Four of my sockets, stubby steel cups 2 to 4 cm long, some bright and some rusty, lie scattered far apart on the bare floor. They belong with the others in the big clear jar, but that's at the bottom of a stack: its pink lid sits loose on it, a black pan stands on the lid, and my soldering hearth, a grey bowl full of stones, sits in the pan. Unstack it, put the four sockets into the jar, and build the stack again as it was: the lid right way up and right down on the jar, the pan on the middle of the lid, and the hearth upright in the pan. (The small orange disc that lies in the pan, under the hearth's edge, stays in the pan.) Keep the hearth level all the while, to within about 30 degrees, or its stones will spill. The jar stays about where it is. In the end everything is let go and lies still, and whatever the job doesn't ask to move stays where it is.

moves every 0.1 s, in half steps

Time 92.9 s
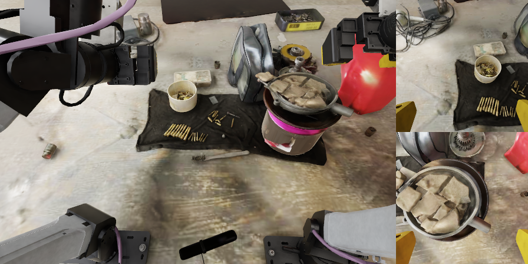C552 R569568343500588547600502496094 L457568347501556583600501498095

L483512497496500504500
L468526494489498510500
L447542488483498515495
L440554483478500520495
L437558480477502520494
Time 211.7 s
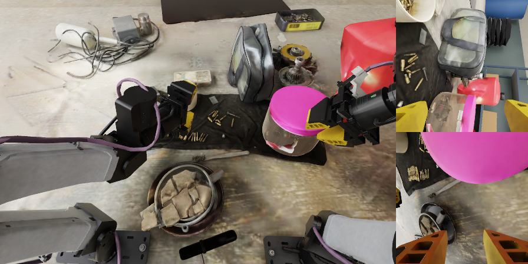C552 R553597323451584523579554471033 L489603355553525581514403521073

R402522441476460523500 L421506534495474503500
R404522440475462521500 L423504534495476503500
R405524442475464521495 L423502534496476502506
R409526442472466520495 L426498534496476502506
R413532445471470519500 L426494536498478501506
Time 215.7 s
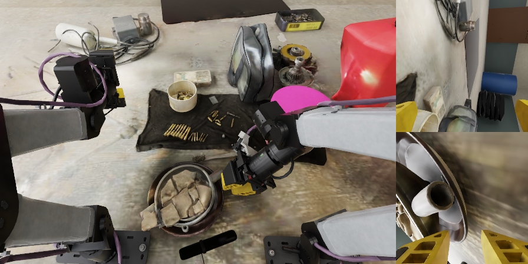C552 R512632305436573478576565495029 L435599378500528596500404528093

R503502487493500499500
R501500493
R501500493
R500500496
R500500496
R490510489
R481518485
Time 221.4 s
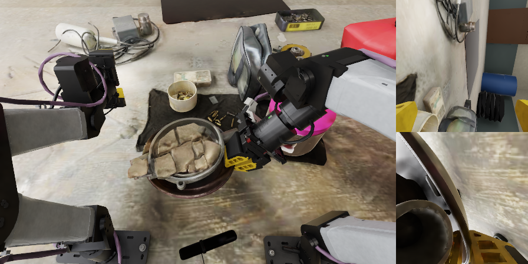C552 R510600307434573482575564482005 L435599378500528596500404528093

R516382550511526539496
R519402553512528539496
R522412558514528538496
R525418564520528537496
R527422569524530535496
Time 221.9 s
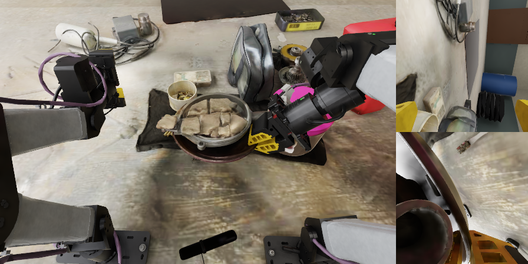C552 R521597316432573496568562461005 L435599378500528596500404528093

R530424570526530534496
R534426570527530531496
R541426569528530529496
R544426567531530527496
R550426565532532524496
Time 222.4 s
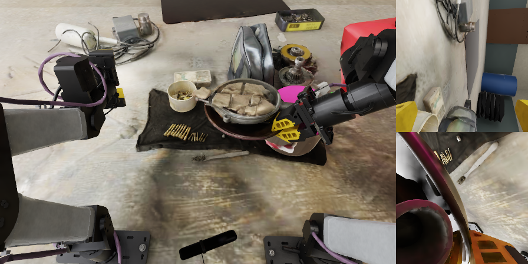C552 R534597325433573514555561443005 L435599378500528596500404528093

R552428561533530522496
R556428559535530521496
R560430558536530518496
R565430555537530515496
R568430556539530512496
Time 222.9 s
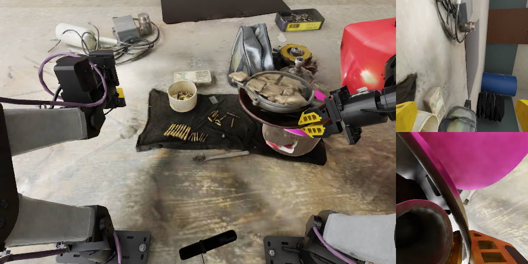C552 R552598330440573533534560428005 L435599378500528596500404528093

R569434558539530507496
R571440559540530505496
R557460557538522504496
R546480553538516504496
R523484547537506502496
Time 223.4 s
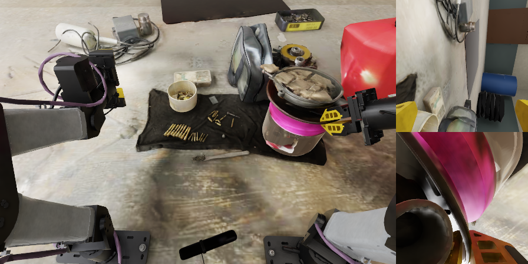C552 R564601333449573545520561424005 L435599378500528596500404528093

R507484537533500504496
R503488530526498503496
R503504519517500503496
R503518505505500502496
R504530494494504501496
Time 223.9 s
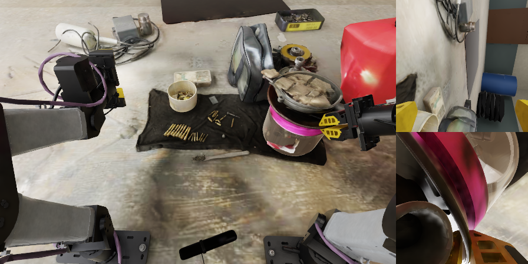C552 R566604334451573548522563426005 L435599378500528596500404528093

R508528489489504501514
R513528485486504498512
R518524469478506500514
R524510457475506499505
R530490447478504500509
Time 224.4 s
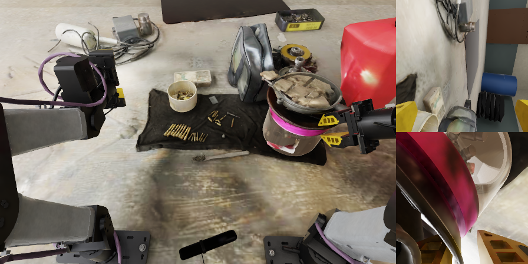C552 R567606332450574546520561424023 L435599378500528596500404528093

R536472442479502499506
R532462447487498500500
R521460456493494504500
R511460463498492505500
R505452473506492508500
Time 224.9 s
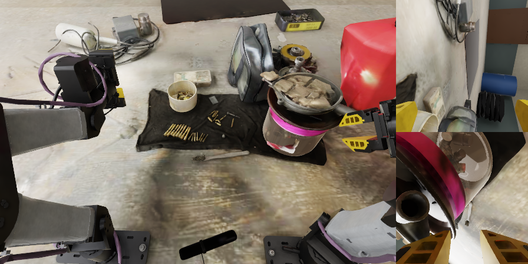C552 R574600326451575544518559421027 L435599378500528596500404528093

R505446478511494504506
R505444482513494503506
R505446482513496496513
R506446481514496488511
R506452481514498482514
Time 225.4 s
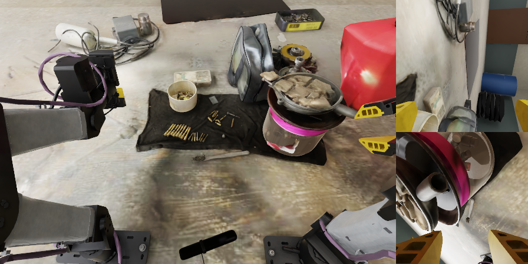C552 R576593323452574548521562425043 L435599378500528596500404528093

R506454481513498476509
R505460484510500475513
R509468482507500474509
R513474485505502473512
R513476487504502471508
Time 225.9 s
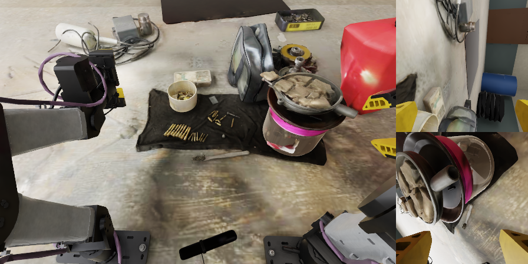C552 R577587321464576553530564429065 L435599378500528596500404528093

R516478488505504469511
R518478491505504469507
R519480493506506471510
R519482493505506473507
R519484493506508475508
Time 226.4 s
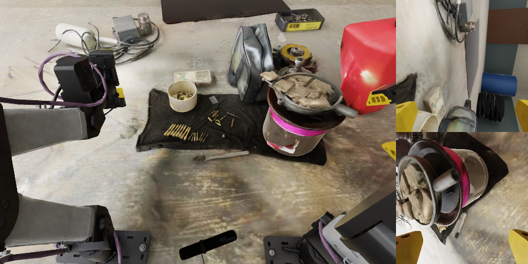C552 R579584319477579556539561430081 L435599378500528596500404528093

R517486494505506478505
R514488497504506480506
R513490498503506483500
R513490498504506485505
R511490499505504487500
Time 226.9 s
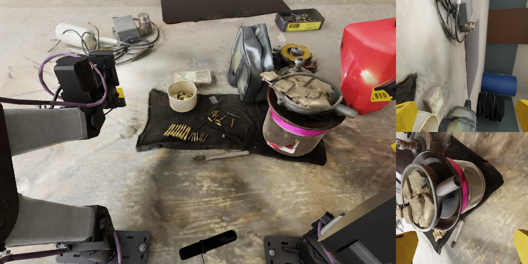C552 R580582318486580559542559431089 L435599378500528596500404528093

R509490500505502488500
R508490503505502488500
R508490503505502488500
R506488504506502490500
R505492502505502491500
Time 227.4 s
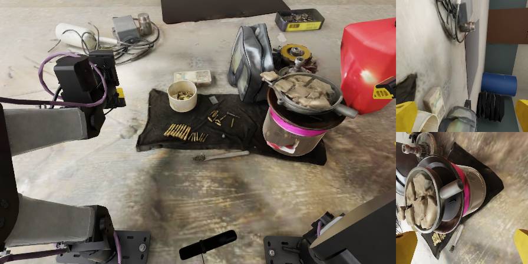C552 R581580319490578562545559433091 L435599378500528596500404528093

R505494502504502494500
R505496502
R505496502
R505498502
R504498500
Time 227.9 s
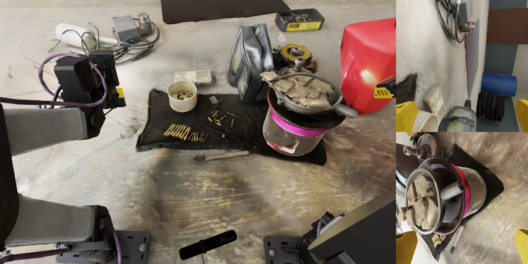C552 R581580319491578562545559433091 L435599378500528596500404528093

R503498501
R503498501
R503498501
R503498501
hold
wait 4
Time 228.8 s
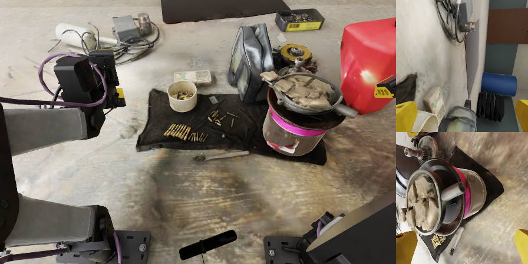C552 R581580319492577563546559433091 L435599378500528596500404528093

hold
hold
hold
hold
hold
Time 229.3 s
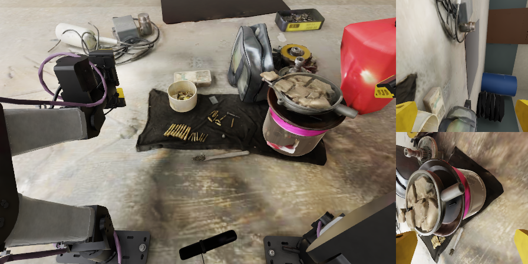C552 R581580319493577563546559433091 L435599378500528596500404528093

hold
hold
hold
hold
hold
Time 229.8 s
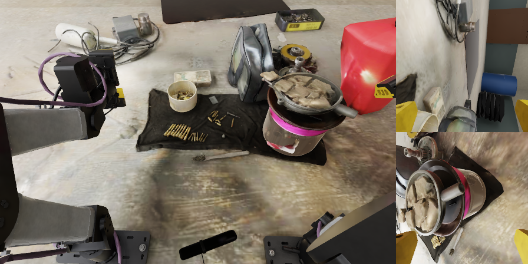C552 R581580319493577563546559433091 L435599378500528596500404528093

done
